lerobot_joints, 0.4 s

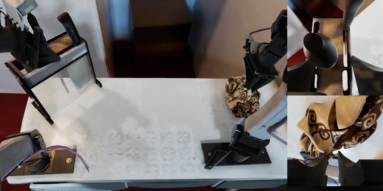R joints -25 90 66 -71 -10 -24, 201 -389 98, -1 19 -98, -3 -98 -19, 21. L joints 13 52 61 -56 49 37, 229 246 261, 61 -63 -47, -71 -71 2, 72. Camera -200 18 653, 56 -5 -82, -5 -100 3
{"right_j1.pos": -25.4, "right_j2.pos": 90.3, "right_j3.pos": 66.3, "right_j4.pos": -71.3, "right_j5.pos": -9.9, "right_j6.pos": -24.5, "right_grip.pos": 24, "left_j1.pos": 13.4, "left_j2.pos": 51.8, "left_j3.pos": 61.3, "left_j4.pos": -55.6, "left_j5.pos": 49.1, "left_j6.pos": 36.9, "left_grip.pos": 83}

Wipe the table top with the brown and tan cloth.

{"right_j1.pos": -33.3, "right_j2.pos": 76.3, "right_j3.pos": 53.3, "right_j4.pos": -73.3, "right_j5.pos": -8.3, "right_j6.pos": -33.9, "right_grip.pos": 0, "left_j1.pos": 13.4, "left_j2.pos": 51.8, "left_j3.pos": 61.3, "left_j4.pos": -55.6, "left_j5.pos": 49.1, "left_j6.pos": 36.9, "left_grip.pos": 67}
